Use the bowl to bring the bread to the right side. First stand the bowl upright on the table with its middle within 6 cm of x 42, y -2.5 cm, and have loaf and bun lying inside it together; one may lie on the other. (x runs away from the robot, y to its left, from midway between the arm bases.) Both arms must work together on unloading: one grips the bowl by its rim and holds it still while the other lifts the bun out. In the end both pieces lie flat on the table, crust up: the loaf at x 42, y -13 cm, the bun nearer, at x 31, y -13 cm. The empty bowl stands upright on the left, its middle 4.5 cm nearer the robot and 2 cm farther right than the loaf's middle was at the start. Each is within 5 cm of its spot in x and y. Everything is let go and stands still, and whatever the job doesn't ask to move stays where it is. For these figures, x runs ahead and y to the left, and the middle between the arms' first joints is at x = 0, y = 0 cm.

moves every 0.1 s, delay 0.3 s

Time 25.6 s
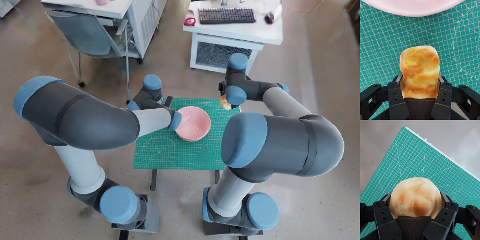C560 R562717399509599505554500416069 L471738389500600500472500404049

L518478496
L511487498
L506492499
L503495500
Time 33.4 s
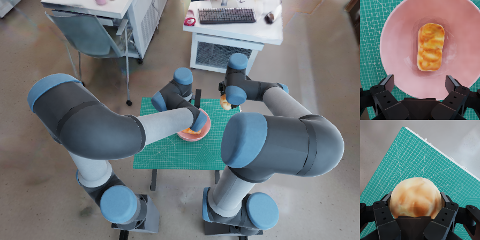C560 R562717399509599505554500416069 L506728387507600502493503400084

L476498510498450471500
L476494507497453472500
L477492505497458474500
L479491502497465478500
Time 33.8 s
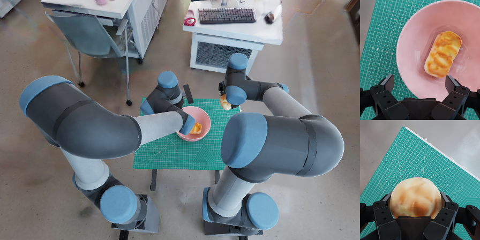C560 R562717399509599505554500416069 L502729390526596510533501406084

L483492500497475483500
L488495499498484489500
L492497499499491493500
L496499499499495496500
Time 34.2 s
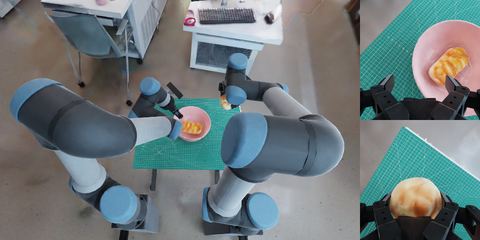C560 R562717399509599505554500416069 L497727391541589520561489422084

L497500499500498498500
L498500499
L498501499
L499501499
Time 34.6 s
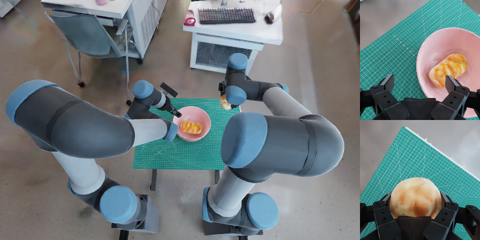C560 R562717399509599505554500416069 L495726391544587522566485427084

hold
hold
hold
R484502494500493500490
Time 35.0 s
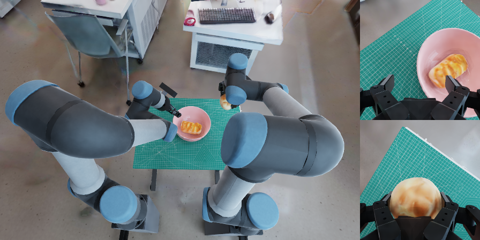C560 R561717399508599505555500417069 L495726391545587522567484427084

R444508477500477500490
R396515450500456500490
R403514452500459500490
R380518428500446500490
R410514442500458500490
R405515428500453500490
R420514433500458500490
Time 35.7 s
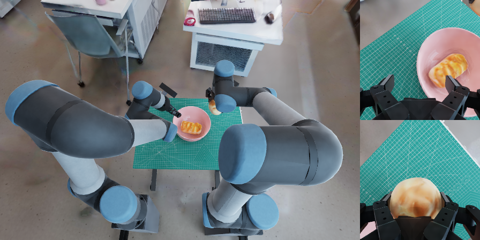C560 R541720389507600507577500436069 L495726391545587522567484427084

R441510447500468500490
R462507464500479500490
R479504479500488500490
R488502489500494501490
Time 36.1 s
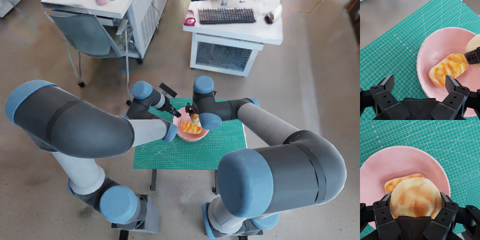C560 R520723373504600509595500468069 L495726391544587522567484427084

R489502491500495501490 L502499501
R489501491500495501490 L502498501
R491501493500497501490 L502498501
R494500496 L502498500
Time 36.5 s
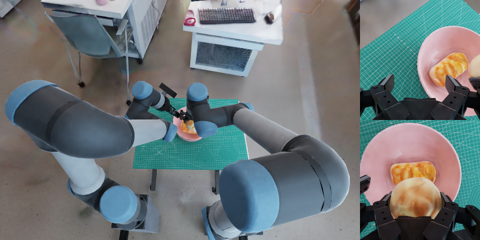C560 R517724370503599510597499475069 L494727391544587522567485427084

R496500497 L502499500
R497500498 L502499500
R498500499 L502499500
R498500499 L502499500
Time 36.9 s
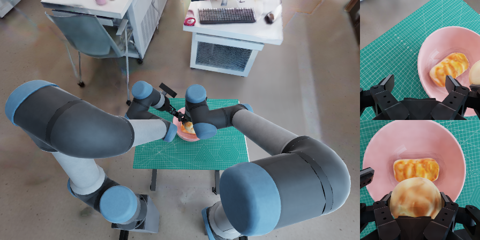C560 R515724368502599510597500477069 L494726391544587522567485427084

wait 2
L502499504500503499460
L502499508500507499460
R498506500 L502500511501509499460
R498512500 L501500512501509499490
R498514500 L500501510501508499464
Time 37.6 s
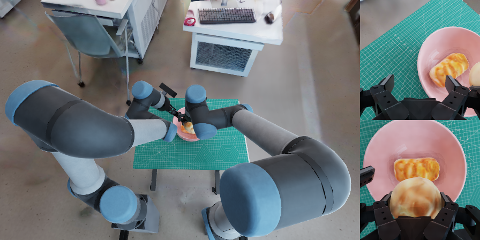C560 R515724368502600510597500477069 L495726391545587522566485426084

R498519500 L500501507500505499477
R499522500 L499501504500503499491
R500524499 L499501502500502500491
R500522499 L499502501
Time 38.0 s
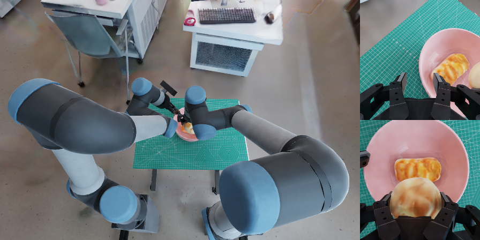C560 R514726368502599510597501478069 L495726394547586519560485421045

R500523499 L499502501
R500524499 L499502501
R501526499
R501523499
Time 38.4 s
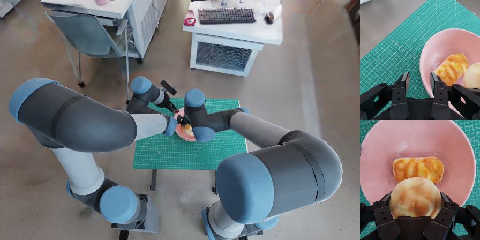C560 R514731368502599510597501478069 L495726395547586519558485420036

R501521499
R501518499
R501513499500500499516
R501509499500500499516
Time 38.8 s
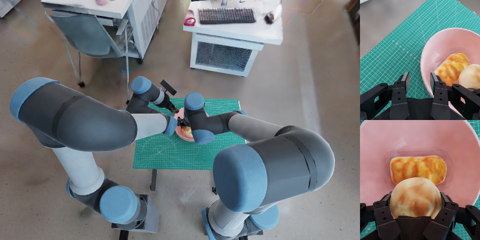C560 R514736368502599510597501478069 L495726395547586518558485420036

R501506499499500499516
R501504499499500500516
R501498499499500500515
R501492500
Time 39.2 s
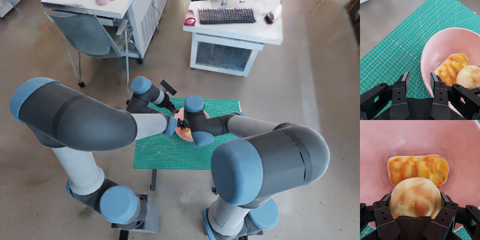C560 R514738368502599511598500478070 L495726395547586518558485420036

R501488500
R501484501
R501482502
R501484502
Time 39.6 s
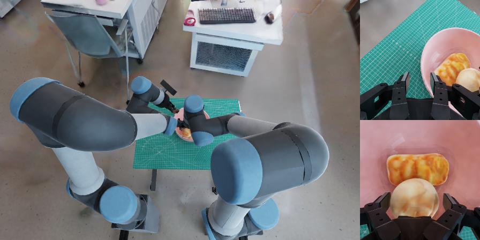C560 R514738368502600509598500478085 L495726395547586518559485420036

R502485502500500501500
R502486502499500503500
R502486501498500504500
R502486501498500505500
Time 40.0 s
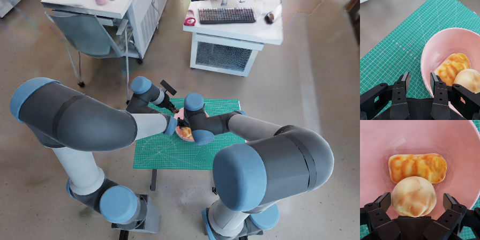C560 R514735367502600509598500478085 L495726395547586518559485420036

R502487501498500505500
R502487502498500504500
R502488502498500504500
R502489502499500503500
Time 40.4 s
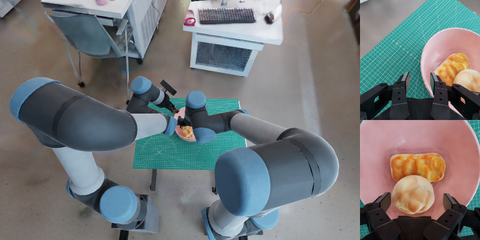C560 R514733367499600507598503478085 L495726395547586518559485420036

R502490502499500503500
R502490502499500503500
R502491502
R502492502
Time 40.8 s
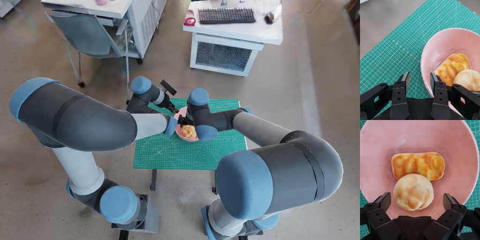C560 R515731367496600505597505478085 L495726395547586518558485420036

R502492502499500502500
R502492502499500502500
R501492502499500503500
R501492502
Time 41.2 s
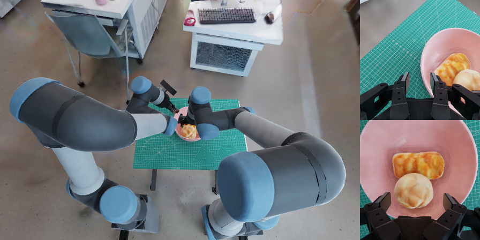C560 R515730367494600504597506478085 L495726395547586518558485420036

R501492502
R502492502500501502500
R502492502500501502500
R502492502500500502500
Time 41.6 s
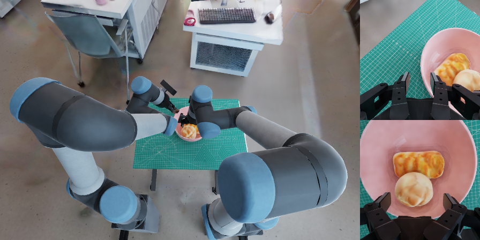C560 R515729367492600503597508478085 L495726395547586518558485420036

R502493502500500502500
R502494502
R501495503
R501495503
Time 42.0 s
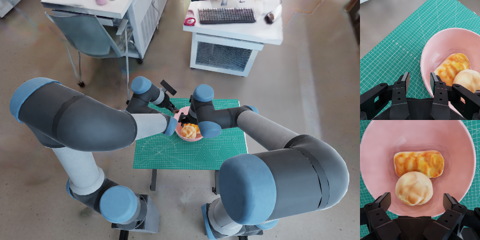C560 R515728366491600502597509478085 L495726395547586518558485420036

R501495503
R501496502
R501497502
hold
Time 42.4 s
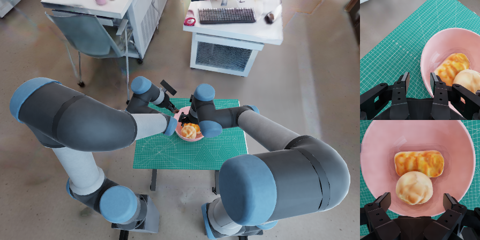C560 R515727367490599502597510478085 L495726395547586518558485420036

hold
hold
hold
hold
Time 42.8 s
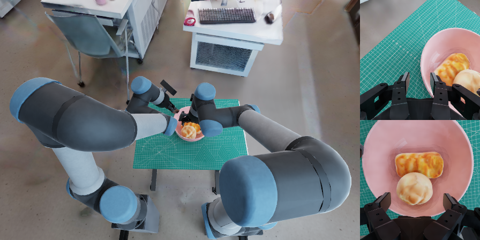C560 R515726367490599502597510478085 L495726395547586518558485420036

L504504499
L508509498
L511513498
L510513498
L509514499
L509515500
L508516501
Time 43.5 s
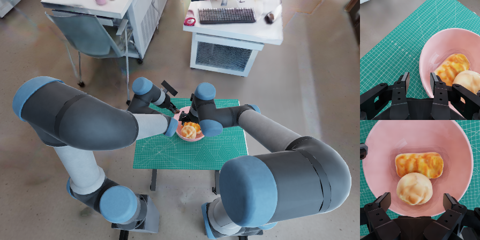C560 R515726367490599503597510478085 L497728395547586519558485420036

L508516502
L507516502
L506513502
L506512502
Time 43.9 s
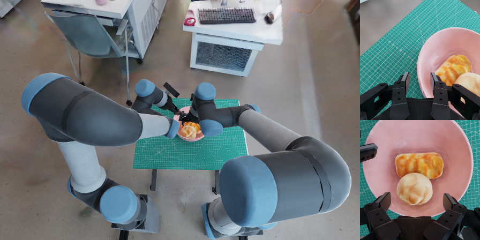C560 R515726367490599503597510478085 L499731395547586519558485420036

L506511502
L505510503
L505509503
L505509503
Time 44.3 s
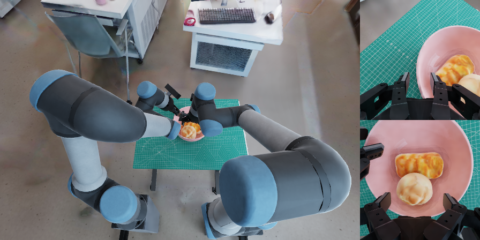C560 R515726367490599503597510478085 L500734395547586519558485420036

L505508502
L504508502
L504507502
L503506502
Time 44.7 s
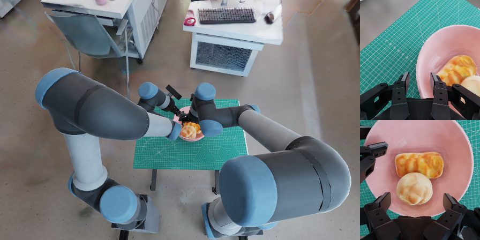C560 R515726367490599502597510478085 L501736395547586518558485420036

L503506502
L503505502
L503505502
L503505502
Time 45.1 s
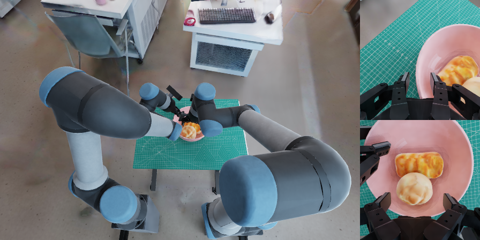C560 R515726367490599502597510478085 L502737396547586518558485420036

L503505502
L503504502
L503504502
L503504502
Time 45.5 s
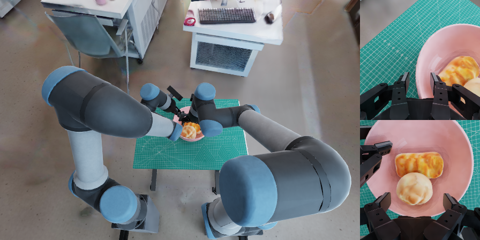C560 R515726367490599502597510478085 L502738396547586518558485420036

L503504502
L503504502
L502505501499499500464
L502505501499499500464
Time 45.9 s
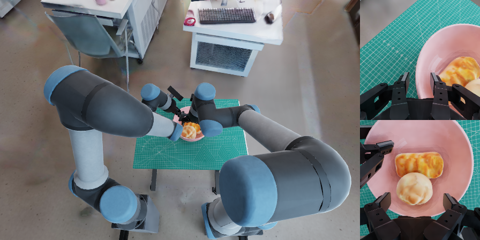C560 R515726367490599502597510478085 L503739396547586518558485420036

L501504501499499500464
L501503501
L501502501500500500477
L501502501500500500490
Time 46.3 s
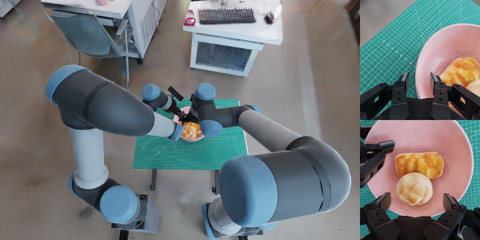C560 R515726367490599502597510478085 L503740396547586518559485420023

L500502501500500500491
L500502501500500500491
L500502500500500500491
L500502500
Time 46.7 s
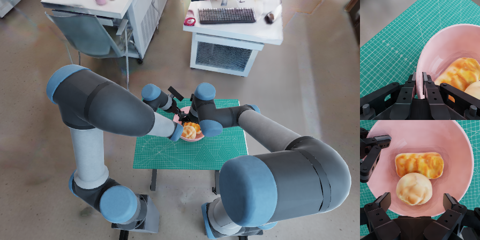C560 R515726367490599502597510478085 L504739396548586519559485420008

L500503500
L500503500
L499503500
L499503500
R497505500500503502500 L499503500
R494510501500506503500 L499503500
R492514502501507504500 L499503500
R492518502501506504500 L499503500
R493521502500505503500 L499503500
R494523501500503502500 L499503500
R496523501 L499503500
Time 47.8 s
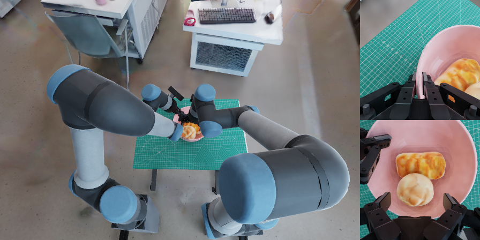C560 R514728367488599503596513474085 L504739396548586519559485420008

R496523500 L499503500
R496524500 L499503500
R496525500 L499503500
R496523500 L499503500
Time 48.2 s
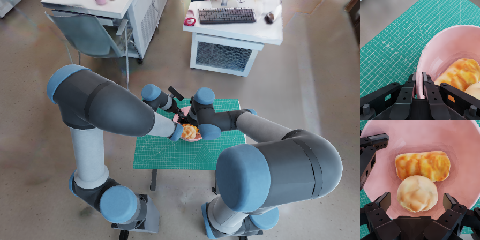C560 R513733368486599504595514472085 L504739396548586519559485420008

R497520500 L499503500
R497516500 L499503500
R498512500500500500460 L499503500
R498509500500500500460 L499503500
